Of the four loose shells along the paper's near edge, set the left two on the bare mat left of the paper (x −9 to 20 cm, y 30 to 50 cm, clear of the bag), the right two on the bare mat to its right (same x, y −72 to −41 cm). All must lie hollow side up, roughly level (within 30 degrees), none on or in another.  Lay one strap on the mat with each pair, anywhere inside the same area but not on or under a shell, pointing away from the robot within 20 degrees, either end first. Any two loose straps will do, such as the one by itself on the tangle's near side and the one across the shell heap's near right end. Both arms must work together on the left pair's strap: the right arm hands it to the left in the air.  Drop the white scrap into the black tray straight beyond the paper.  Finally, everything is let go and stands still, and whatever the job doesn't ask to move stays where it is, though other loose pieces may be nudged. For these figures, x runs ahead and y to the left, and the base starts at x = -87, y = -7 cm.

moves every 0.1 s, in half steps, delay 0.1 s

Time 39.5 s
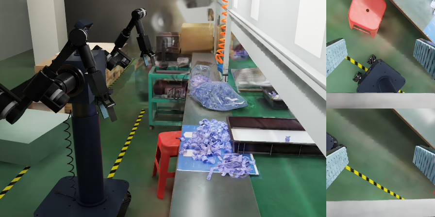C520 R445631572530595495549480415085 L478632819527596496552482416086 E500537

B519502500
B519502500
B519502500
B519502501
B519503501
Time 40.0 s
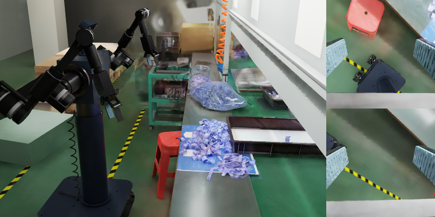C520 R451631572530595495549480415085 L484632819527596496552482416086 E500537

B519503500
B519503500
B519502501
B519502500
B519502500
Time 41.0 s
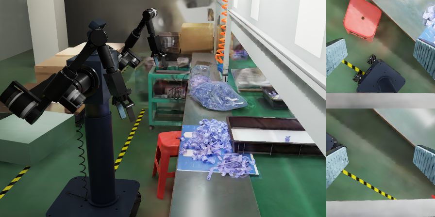C520 R463631571530595495549480415085 L496632818527596496552482417086 E500537

B519502500
B519502500
B519502500
B519503501
B519503501
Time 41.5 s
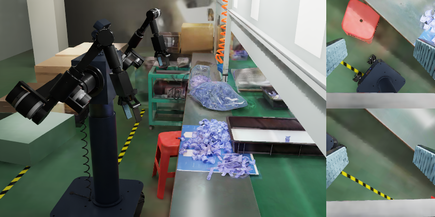C520 R469631571530595495549480415085 L502632818527596496552482417086 E500537

B519503500
B519502500
B519502500
B518502500
B518502501
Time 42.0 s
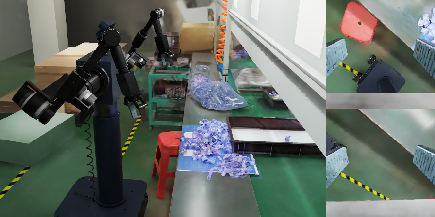C520 R476631571530595495549480415085 L508632818527596496552482417086 E500537

B518502501
B519502500
B519502500
B519502500
B519502500
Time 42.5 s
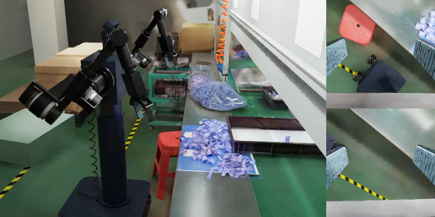C520 R482631571530595495549480415085 L514632818527596496552482417086 E500537

B519502501
B519502501
B519503500
B519503500
B519503500
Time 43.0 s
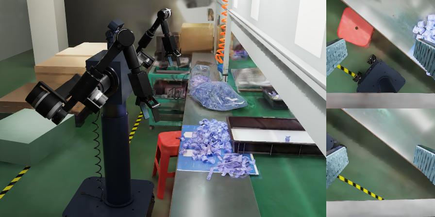C520 R488631570530595495549480415085 L520632817527596496552482417086 E500537

B519502500
B514501500
B509501500
hold
hold
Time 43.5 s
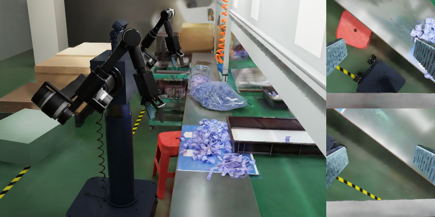C520 R493631570530595495549480415085 L525632817527596496552482417086 E500537

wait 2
L506504497
L520514487503494504500
L536528471507488505500
L552546453509484507500
L562568435509484509500
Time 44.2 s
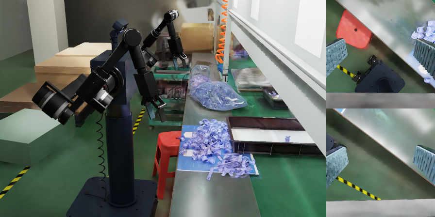C520 R493631570530595495550480415085 L530637813524597500558486420086 E500537

L563592415507484509500
L552616394506486511500
L534638376504488512500
L512652361502490512500
L486656353498494514500
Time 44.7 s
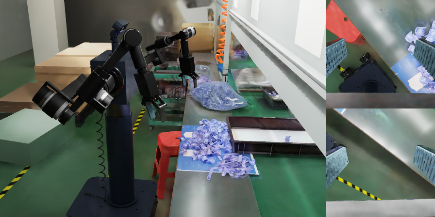C520 R493631571530595495550480415085 L543665787514599508571495430086 E500537

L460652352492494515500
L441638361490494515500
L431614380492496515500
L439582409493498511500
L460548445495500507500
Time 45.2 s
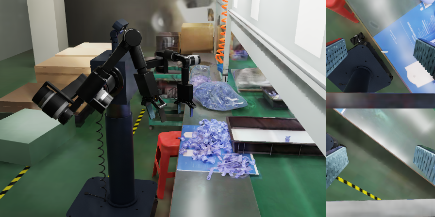C520 R493631570530595495549480415085 L531699753501600502576500435086 E500537

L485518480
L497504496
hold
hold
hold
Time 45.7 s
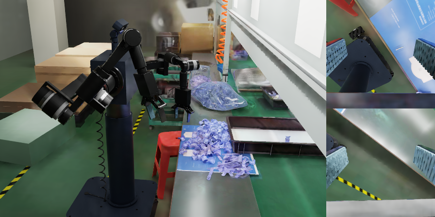C520 R493631570530595495549480415085 L528703748499600501576501435086 E500537

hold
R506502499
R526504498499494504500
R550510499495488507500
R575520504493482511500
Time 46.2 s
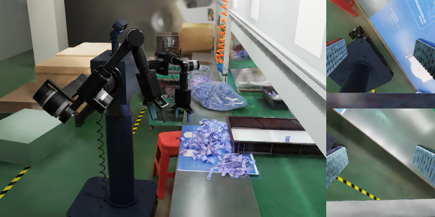C520 R497631570529596495552480417085 L528703748499600501576501435086 E500537

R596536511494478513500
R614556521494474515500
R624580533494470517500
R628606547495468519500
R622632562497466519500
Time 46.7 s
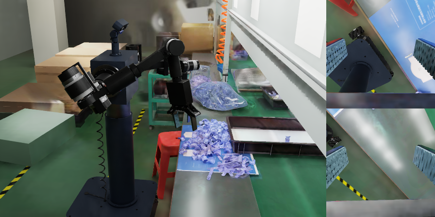C520 R525645575518598496572484433085 L528703748499600501576501435086 E500537

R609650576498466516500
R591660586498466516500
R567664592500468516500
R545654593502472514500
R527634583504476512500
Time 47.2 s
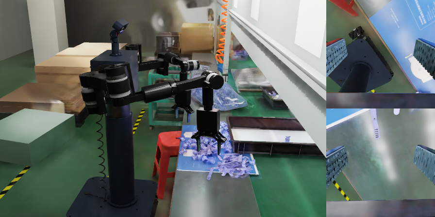C520 R550684595505600498590495458085 L528703748499600501576501435086 E500537

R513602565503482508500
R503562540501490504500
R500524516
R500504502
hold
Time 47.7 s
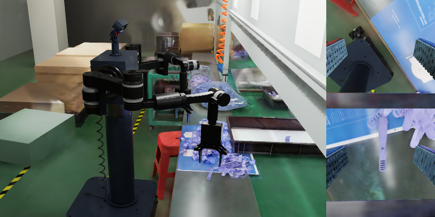C520 R553702607500600499595500468085 L527703749499600501576501435086 E500537

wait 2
L501500496500494500500
L506498487500484500500
L511498474500472500500
L513498464500462500500
L513498458500456500500
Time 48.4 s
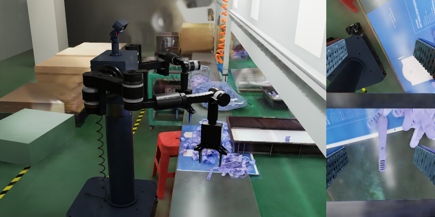C520 R553702607500600499595500468085 L529703745499600501586501449086 E500537

L512498454500452500500
L510498454500454500500
L509498459500460500500
L506498467500468500500
L503498479500482500500
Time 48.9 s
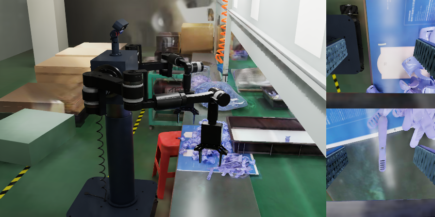C520 R553702607500600499595500468085 L533703734499600500599501489086 E500537

L501500492
hold
hold
hold
hold
R501504496500500500460 L500506498500498500460
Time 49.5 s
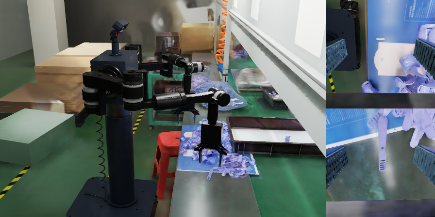C520 R553702607500600499595500468085 L533703733499600500600501494086 E500537

R503508494500500500460 L499510496500498500460
R503508494500500500460 L497512496500500500460
R501506494500500500479 L498510498500500500463
R499508496 L500510500500500500483
R500508498500500500505 L500510498500500500495
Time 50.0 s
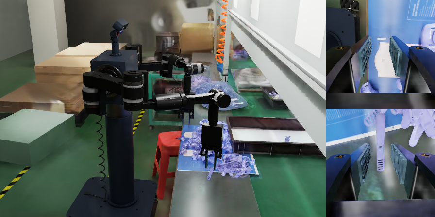C520 R553703606500600499595500468031 L532705732499600500600501495022 E500537

R500508500 L500508498
R500508500 L500508500
R500508500 L500508500
R500506500 L500506500
L500504500
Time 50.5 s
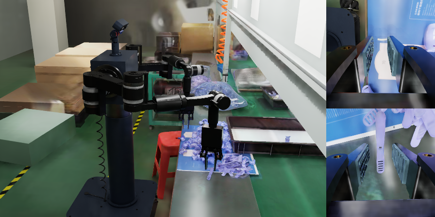C520 R553705606500600499595500468033 L532707732499600500600501495019 E500537

R500504500 L500504500
R500504500 L500506498
R500504500 L500506500
R500506500 L500506500
R500506500 L500504500
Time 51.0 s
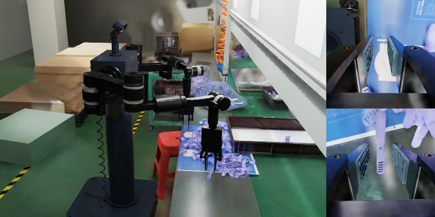C520 R553706606500600499595500468033 L532708732499600500600501495019 E500537

R500504500 L500504500
R500504500 L502506500
R502504500 L500506500
R500504500 L500504500
R500504500 L500504498
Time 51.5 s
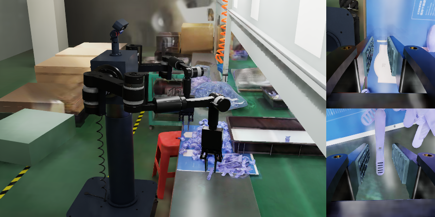C520 R553707605500600499595500468033 L532709732499600500600501495019 E500537

hold
hold
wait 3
R500504500 L502502502500500500496
R498506500 L502504502
R498506500 L502504502
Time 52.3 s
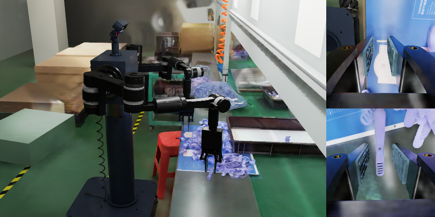C520 R553708605500600499595500468033 L532710732499600500600501495018 E500537

R500504500 L500504500
R500504500 L500504500
R498506500
R498504500
R500504500 L500502500
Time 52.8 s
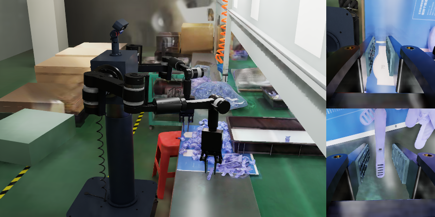C520 R553709605500600499595500468033 L532711732499600500600501495015 E500537

R500504500
R500504500 L500502500
R500504500
R500506500 L500502502
R500506500 L500502500
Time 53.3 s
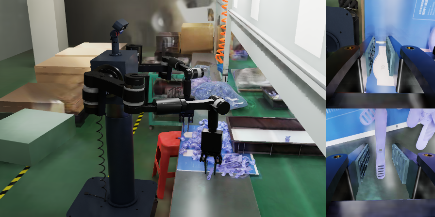C520 R553710605500600499595500468033 L532711732499600500600501495015 E500537

R500504500 L500504500
hold
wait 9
R500502500
R500504500
R498504500500500502495 L500500500500500500495
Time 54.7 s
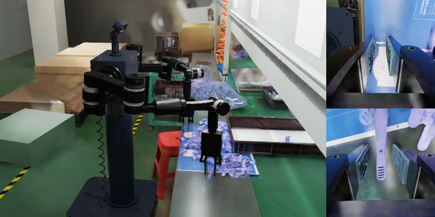C520 R553711605500600499595500468033 L532712732499600500600501495015 E500537

R500502500500500502495 L500500500500500500495
R500500500500500500495 L500500500500500500494
R500500500500500500493 L500500500500500500495
R500500500500500500493 L500500500500500500495
R500500500500500500493 L500500500500500500495
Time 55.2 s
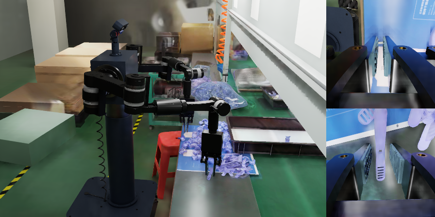C520 R553712605500600499595500468023 L533712732499600500600501495004 E500537

R500500500500500500493
R500500500500500500495
R500500500500500500493
R500500500500500500495
R500500500500500500495
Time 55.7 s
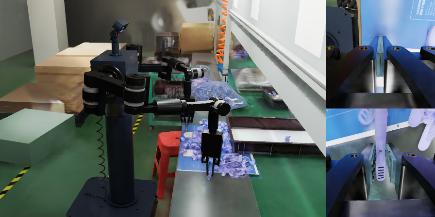C520 R553712605500600499595500468014 L533712732500600500600500495000 E500537

R500500500500500500495
R500500500500500500507
hold
hold
hold
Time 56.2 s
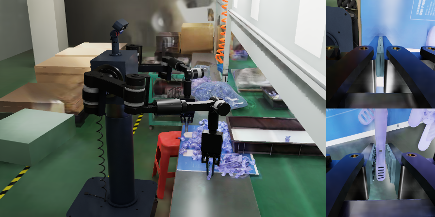C520 R553712605500600499595500468014 L533712732500600500600500495000 E500537

L500496500
L500492500
L500486500500500500521
L500482500500500500521
L500490500500500500519
L500500500500500500505
L500504500
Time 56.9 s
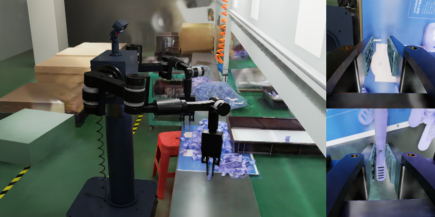C520 R553712605500600499595500468014 L534709731500600500600500495019 E500537

L500504500
L502504500
hold
hold
hold
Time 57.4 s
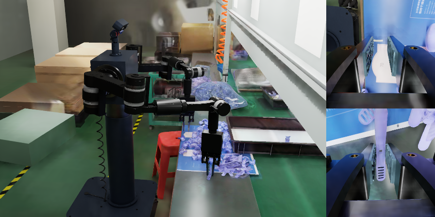C520 R553712605500600499595500468014 L533710732499600500600501495019 E500537

hold
L498500500500500500495
L496502501500500500495
L496504503500500500495
L496504503
L496502501
L498502500
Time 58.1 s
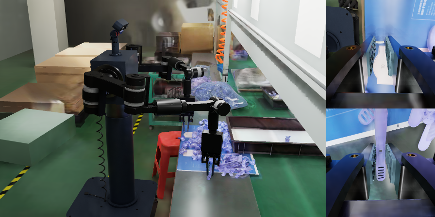C520 R553712605500600499595500468014 L532710732499600500600501495014 E500537

L498504500
L496506501
L498504500
L500504500
L500504500
